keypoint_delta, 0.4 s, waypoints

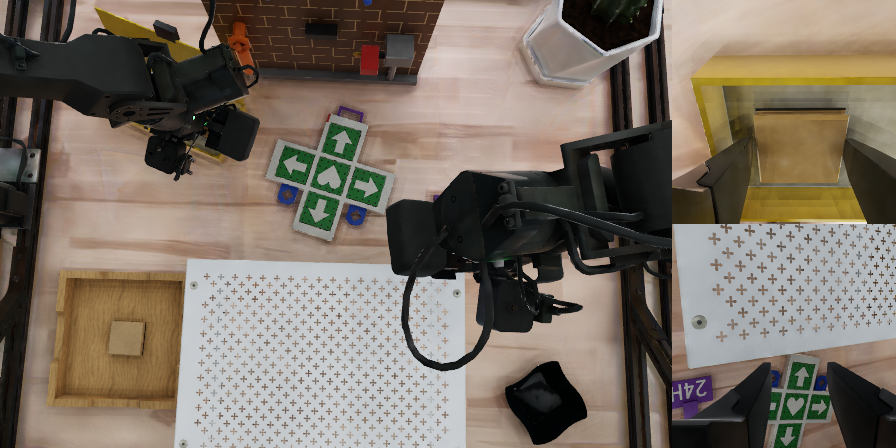R 99 525 35, -44 88 -18, -89 -45 3, 28. L -188 720 253, 9 98 20, -92 1 39, 46. Camera 742, 0 99 14, 100 0 0

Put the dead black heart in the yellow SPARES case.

R500500500496498500504502500 L500502500485500506513500494
